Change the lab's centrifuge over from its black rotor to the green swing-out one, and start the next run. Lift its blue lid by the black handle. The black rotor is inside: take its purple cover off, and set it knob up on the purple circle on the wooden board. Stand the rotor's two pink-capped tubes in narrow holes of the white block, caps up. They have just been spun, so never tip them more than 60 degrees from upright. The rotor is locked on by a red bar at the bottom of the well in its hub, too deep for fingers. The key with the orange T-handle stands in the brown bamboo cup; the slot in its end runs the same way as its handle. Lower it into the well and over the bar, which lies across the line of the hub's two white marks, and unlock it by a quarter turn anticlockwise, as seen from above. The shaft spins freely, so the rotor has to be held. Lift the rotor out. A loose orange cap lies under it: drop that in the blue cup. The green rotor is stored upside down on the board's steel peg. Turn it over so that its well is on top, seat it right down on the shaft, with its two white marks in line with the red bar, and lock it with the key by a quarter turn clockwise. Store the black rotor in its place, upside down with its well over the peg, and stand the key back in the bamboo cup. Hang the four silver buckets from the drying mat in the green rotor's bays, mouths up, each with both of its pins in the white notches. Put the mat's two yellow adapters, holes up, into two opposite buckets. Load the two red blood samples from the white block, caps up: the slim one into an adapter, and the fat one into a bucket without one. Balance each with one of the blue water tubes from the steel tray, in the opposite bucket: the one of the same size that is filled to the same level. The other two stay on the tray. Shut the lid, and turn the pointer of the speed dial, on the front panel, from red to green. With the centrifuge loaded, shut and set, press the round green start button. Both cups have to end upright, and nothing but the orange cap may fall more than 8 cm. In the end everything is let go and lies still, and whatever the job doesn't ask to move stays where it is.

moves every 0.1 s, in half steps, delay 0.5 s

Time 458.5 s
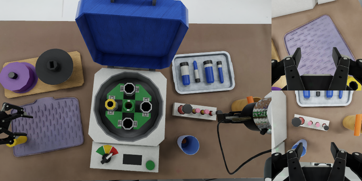C580 R580647251500600500600500508066e626577140 L397672239551585490473505404064e393576136

L445526459502506515500
L451528460504506516500
L451530460504506516500
L461522467503506511500
L467522469504504509500
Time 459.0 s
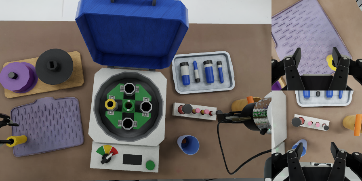C580 R580647251500600500600500508066e626577140 L381677231542590487467502406064e392576133

L470522471502504509500
L472522472501504511500
L476522473502504509500
L476520473502504509500
L476520475504504509500
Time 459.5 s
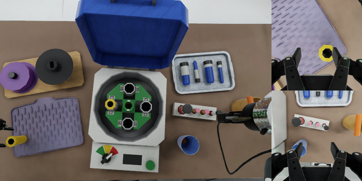C580 R580647251500600500600500508066e626577140 L376681228538592487465501406064e392576132

L476518475504502509500
L478516475502502509500
L481510476502502507500
L485506479502502507500
L484502481502502507500
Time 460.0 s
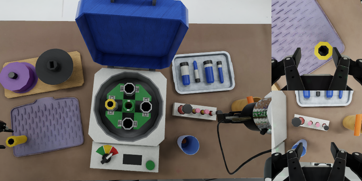C580 R580647251500600500600500508066e626577140 L374684226535593486463500407064e392576132

L486502482502502507500
L486500482503502505500
L486500482503502505500
L490500485
L494498490
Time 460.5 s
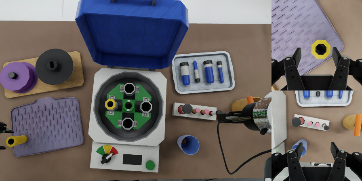C580 R580647251500600500600500508066e626577140 L373686225534593486463500407064e392576131

L499498496
hold
hold
L501502504
L501502504
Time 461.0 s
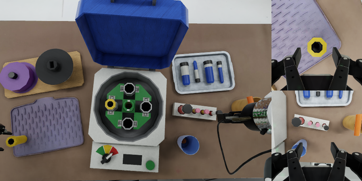C580 R580647251500600500600500508066e626577140 L371686223532594487463500407064e392576130

L501502504
L501502504
L499502504
L497502503
L498502501
L498502501
L498502501
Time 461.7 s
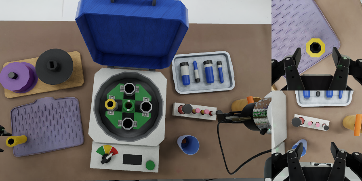C580 R580647251500600500600500508066e626577140 L371686223532594488462501407064e392577128

hold
hold
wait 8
L504508501
L507518498
L507518498
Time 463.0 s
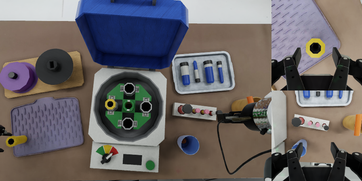C580 R580647251500600500600500508066e626577140 L371686223532594487462500407064e392577129

L509522496
L512522495
L514524493
L516524494
L517524492
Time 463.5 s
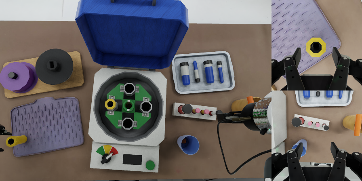C580 R580647251500600500600500508066e626577140 L371687223532594487462500407064e392576129

L516522494
L514516493
L512512495
L511508497
L511506497
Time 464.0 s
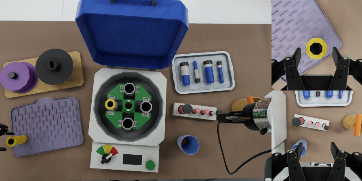C580 R580647251500600500600500508066e626577140 L371690223531594486462499408064e392576131

L511506497
L511506497
L511504497
L509500498
L508498500502498499460
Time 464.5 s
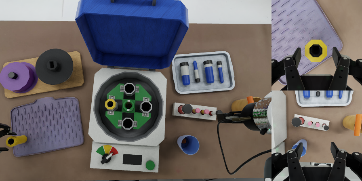C580 R580647251500600500600500508066e626577140 L372692222531594486462499408064e392576131

L508494502502498499460
L508494502502498499460
L506494500501498498460
L506494500501498498460
L504494499501500498460
L502494499500500500460
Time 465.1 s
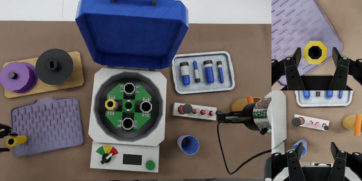C580 R580647251500600500600500508066e626577140 L372693222531594486462499407048e392576131

L502494499
L501494498
L501496498
L499496496
L499498496
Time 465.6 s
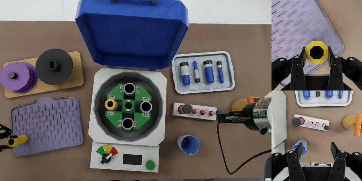C580 R580647251500600500600500508066e626577140 L373693222532594487463499407043e392576131

L499498496
L499500496
L499500496
L499500496
hold
hold
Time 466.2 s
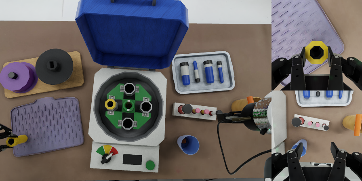C580 R580647251500600500600500508066e626577140 L373693223532594487463500407043e392576131

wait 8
L498494499
L498490499
L498468499
L498450501
L507420506
L516398510
L535390517501500502490
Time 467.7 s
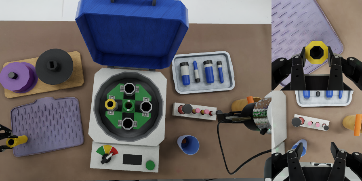C580 R580647251500600500600500508066e626577140 L373692222532594487463500407043e392576130

L552390522
L568408526501498502490
L579424531
L588444534
L594454537
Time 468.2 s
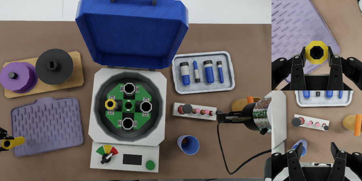C580 R580647251500600500600500508066e626577140 L378677222533594487464500407043e393577123

L598462538
L597464540500498494490
L598466538500498494490
L599466539500498494490
L599468539500498494490
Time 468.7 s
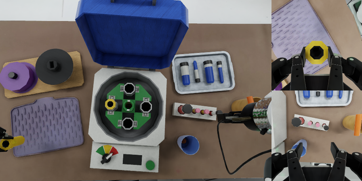C580 R580647251500600500600500508066e626577140 L390664226530595488464499407043e395578118

L601470539500498494490
L603474542498500493490
L602476543498500493490
L604480546498500493490
L605486550498498493490
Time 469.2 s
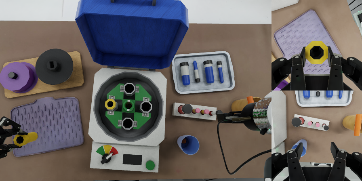C580 R580647251500600500600500508066e626577140 L405659229529595489466499406043e395578118

L606490555498498493490
L608494560498498493490
L609496564498500493490
L609496564498500493490
L611498564498498493490
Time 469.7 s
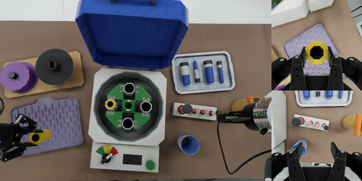C580 R580647251500600500600500508066e626577140 L423653232530595489467500406043e396577120

L614498563498498493490
L614498563498498493490
L616500562498500493490
L616502562496500493490
L618504562496498491490
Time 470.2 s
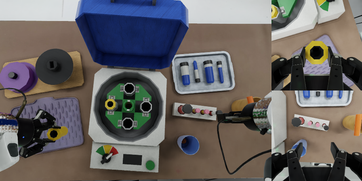C580 R580647251500600500600500508066e626577140 L437651236529595490467500405043e398577125

L618506562496498491490
L621506561498498491490
L621508559498500493490
L623508559496500493490
L623510559496498493490
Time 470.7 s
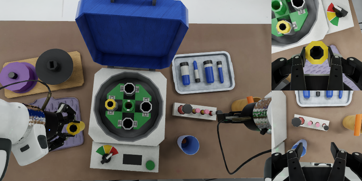C580 R580647251500600500600500508066e626577140 L453649241529595490468500405043e400576132

L623514559496498493490
L623518559496498493490
L623520557496500493490
L623522557498500493490
L623524559498500493490
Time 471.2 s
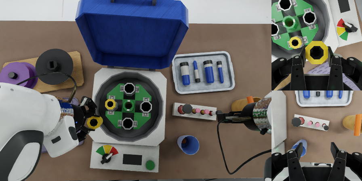C580 R580647251500600500600500508066e626577140 L472648246530595491470500405043e405576142

L621528559
L619532558
L615542557499500498490
L607548557
L586546550
